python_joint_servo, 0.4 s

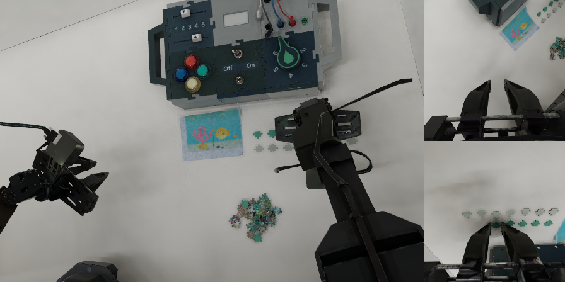R joints 18 31 20 -2 38 -164, 376 -169 14, 1 2 -100, -7 100 2, 20. L joints 4 -11 51 -23 37 57, 282 265 137, 24 -22 -94, -61 -79 3, 30. Camera 292 -200 859, 7 29 -95, 2 -96 -29
right.servo_j([0.313, 0.538, 0.356, -0.026, 0.660, -2.862])
right.gripper.move(0.020)
left.servo_j([0.067, -0.191, 0.895, -0.404, 0.654, 1.002])
left.gripper.move(0.030)

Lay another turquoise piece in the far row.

right.servo_j([0.309, 0.537, 0.358, -0.013, 0.655, -2.876])
right.gripper.move(0.035)
